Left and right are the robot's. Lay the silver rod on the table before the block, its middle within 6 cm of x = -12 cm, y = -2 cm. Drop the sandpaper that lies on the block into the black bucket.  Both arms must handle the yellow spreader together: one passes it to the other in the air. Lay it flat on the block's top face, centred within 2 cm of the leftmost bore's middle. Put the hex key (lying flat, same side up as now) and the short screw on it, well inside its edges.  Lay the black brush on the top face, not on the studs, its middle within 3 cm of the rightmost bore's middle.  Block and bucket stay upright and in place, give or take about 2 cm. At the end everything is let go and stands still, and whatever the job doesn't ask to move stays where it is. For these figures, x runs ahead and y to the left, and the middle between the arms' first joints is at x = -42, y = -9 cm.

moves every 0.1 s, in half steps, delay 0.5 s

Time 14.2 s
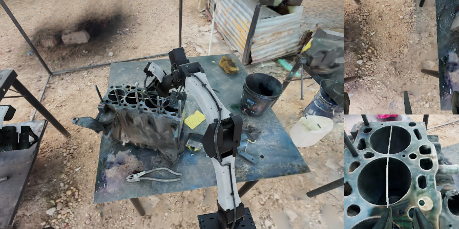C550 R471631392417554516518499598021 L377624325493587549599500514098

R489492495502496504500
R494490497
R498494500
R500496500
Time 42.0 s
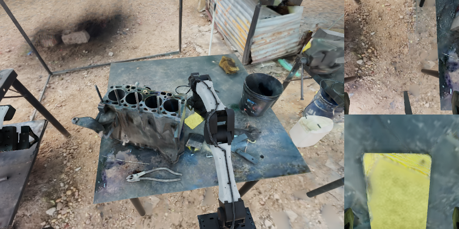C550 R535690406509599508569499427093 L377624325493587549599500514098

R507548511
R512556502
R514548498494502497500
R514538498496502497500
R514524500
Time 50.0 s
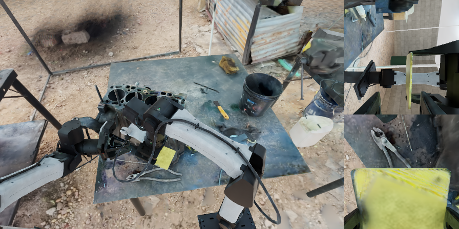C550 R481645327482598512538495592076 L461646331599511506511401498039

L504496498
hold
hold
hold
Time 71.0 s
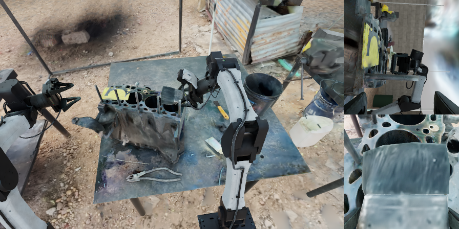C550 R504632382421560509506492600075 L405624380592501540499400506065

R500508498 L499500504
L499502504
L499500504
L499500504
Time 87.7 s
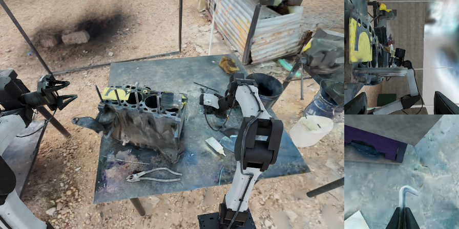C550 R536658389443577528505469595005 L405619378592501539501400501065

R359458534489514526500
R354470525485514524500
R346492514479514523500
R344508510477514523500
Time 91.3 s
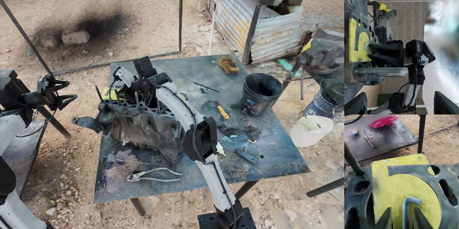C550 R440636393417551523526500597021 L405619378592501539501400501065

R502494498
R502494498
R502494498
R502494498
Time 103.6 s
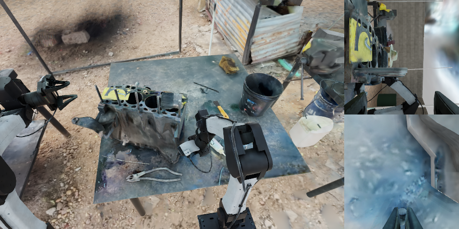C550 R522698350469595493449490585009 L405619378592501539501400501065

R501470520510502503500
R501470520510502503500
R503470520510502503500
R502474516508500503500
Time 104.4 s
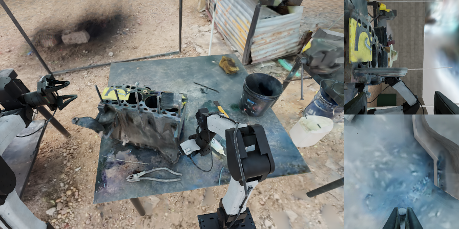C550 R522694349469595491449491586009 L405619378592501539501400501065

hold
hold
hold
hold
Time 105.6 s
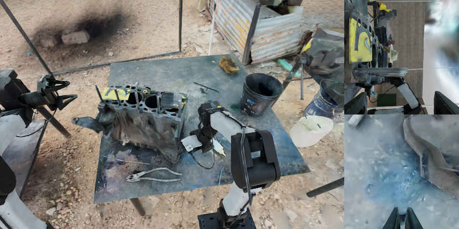C550 R522683350467594498450485585009 L405619378592501539501400501065

R471358558511528539500
R467364573505536540500
R455384590493542541500
R447404604481544541500
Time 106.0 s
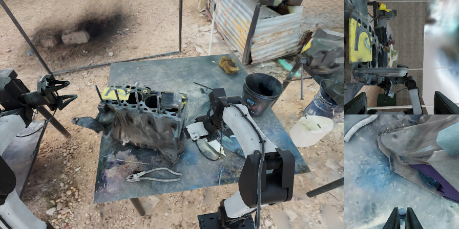C550 R522659353453588512458466584009 L405619378592501539501400501065

R429432610473546540500
R413450608469544540500
R386476599463542539500
R371496595460544535500
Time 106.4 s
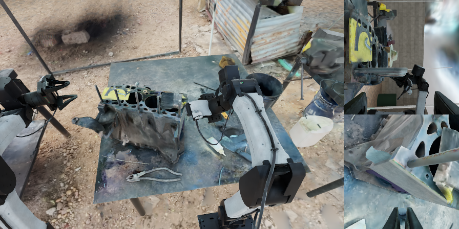C550 R518631363441574531476447581009 L405619378592501539501400501065

R354522589458544532500
R352540585457548530500
R351556583459550529500
R351566583460552531500
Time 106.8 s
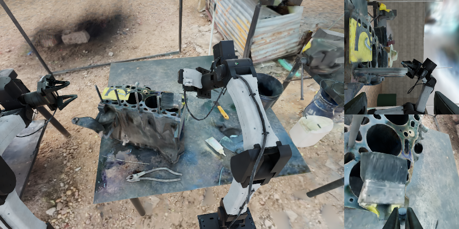C550 R508615381434563542503447585009 L405619378592501539501400501065

R356572571458552534500
R360578560454552538500
R379562530447544543500
R396546505443536546500
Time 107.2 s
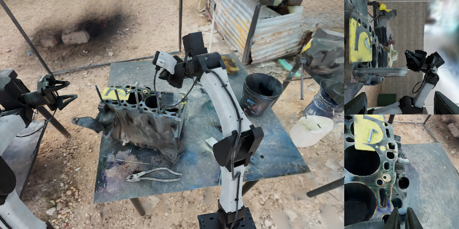C550 R484612394430555545524459588009 L405619378592501539501400501065

R422532488443526544500
R439528478444518537500
R455554478449510525500
R463576479453504512500
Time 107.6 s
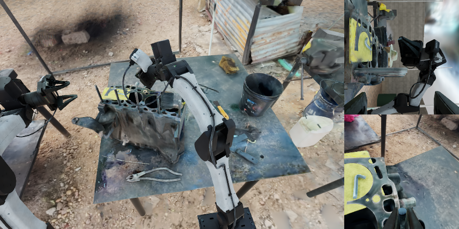C550 R459619403428549550546480586009 L405619378592501539501400501065

R473582481464500503500
R480574486473500495500
R485572490479498493500
R487564494485498492500
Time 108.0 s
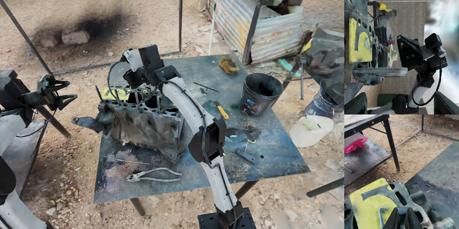C550 R449619401424544548557510582009 L405619378592501539501400501065

R486564498485498492500
R488568500485498490500
R486562502489500491500
R483550506493500495500
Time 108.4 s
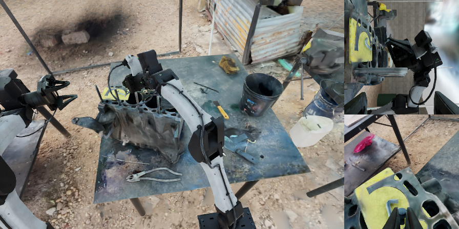C550 R448626399423548542557523579009 L405619378592501539501400501065

R485542506493500495500
R485542506493500495500
R485542506495500495507
R485540508496500497507
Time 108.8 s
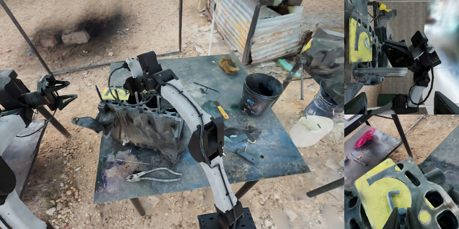C550 R448630397424552538557525578009 L405619378592501539501400501065

R487536506496500497505
R488526502
R492512499
R496502499
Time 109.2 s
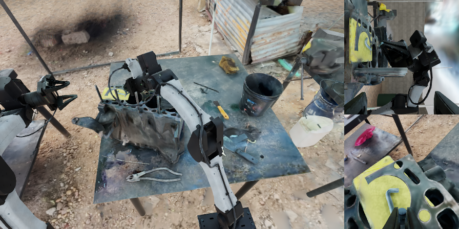C550 R448631397424553538557526578009 L405619378592501539501400501065

hold
hold
hold
hold
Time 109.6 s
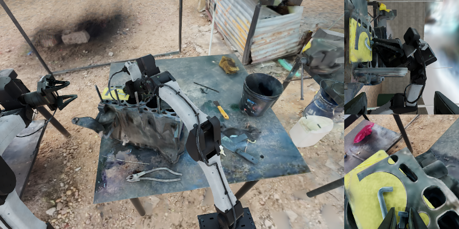C550 R447636398425555536557527578014 L405619378592501539501400501065

R503482506504504503500
R503466510509504509500
R503460510509504511500
R509462505505506509500
R513456504505506511500
R515450504505506511500
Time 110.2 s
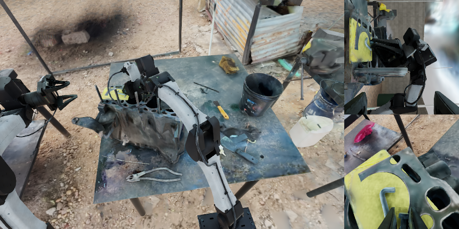C550 R446635398425555537557526578014 L405619378592501539501400501065

R517446504505506511500
R519438506505506511500
R524430501505504507512
R530420498502502504512
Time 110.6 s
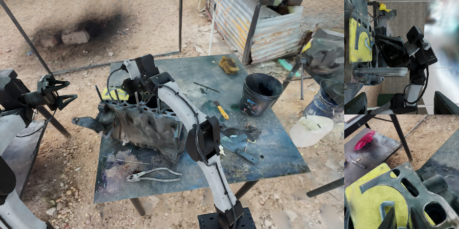C550 R444633401423549540557525579014 L405619378592501539501400501065

R554390481507502505519
R575384470509500505514
R582418465502498500514
R578416462508496501507
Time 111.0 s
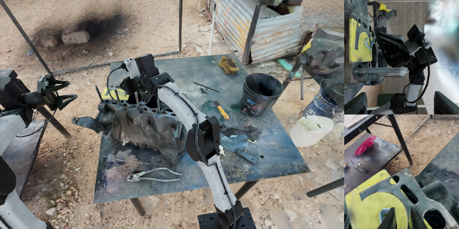C550 R444631401422547541557526578017 L405619378592501539501400501065

R560434466508494503507
R547472470502494498500
R530492482498494498500
R521498489
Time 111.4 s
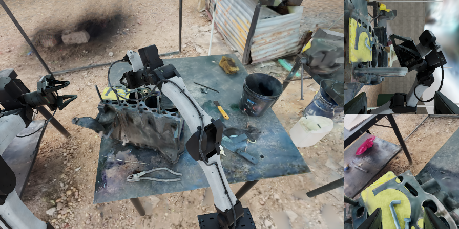C550 R450622399424549541559527576041 L405619378592501539501400501065

R519488492
R517486490
R517484490
R517484492
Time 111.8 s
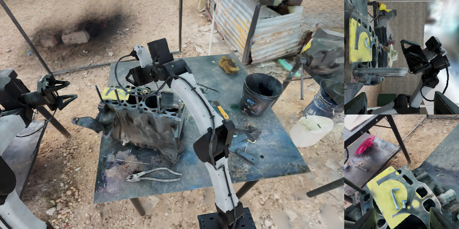C550 R458615396424549542559526576050 L405619378592501539501400501065

R515482492
R511476491
R505480489
R501488494
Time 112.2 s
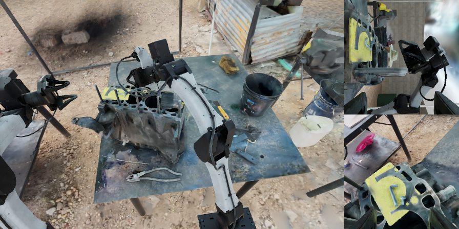C550 R458617396424550541559527577050 L405619378592501539501400501065

hold
R498508502
R499508504
R499508504
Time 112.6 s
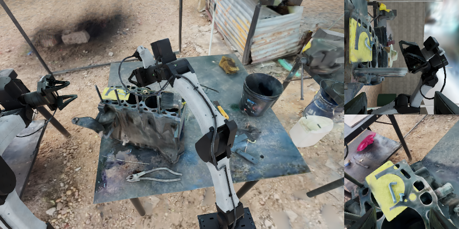C550 R460615395423550540558527577050 L405619378592501539501400501065

R499508504
R499506504
R498508502
R498506502
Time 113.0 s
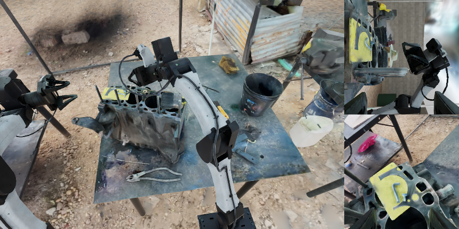C550 R461614394423549540557526578050 L405619378592501539501400501065

R498506502
R499506504
R499504504
R498504502
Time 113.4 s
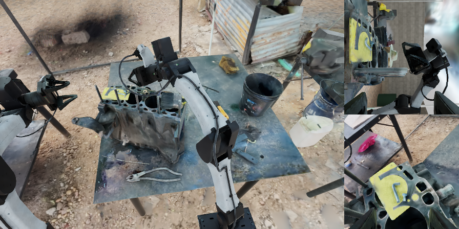C550 R461614394423549540557526578050 L405619378592501539501400501065

R498504502
R498504502
R498504502
R498504502
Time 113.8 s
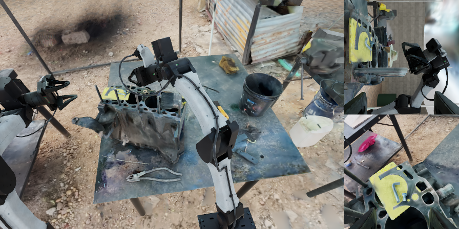C550 R461614394423549540557526578050 L405619378592501539501400501065

R498504502
R498504502
R498504502
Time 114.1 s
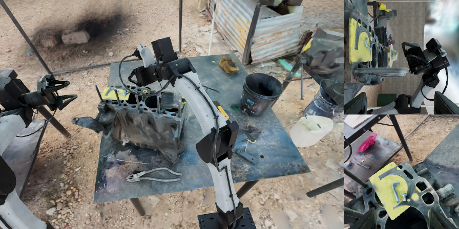C550 R461614394423549540557526578050 L405619378592501539501400501065

R500504502
R498504502
done
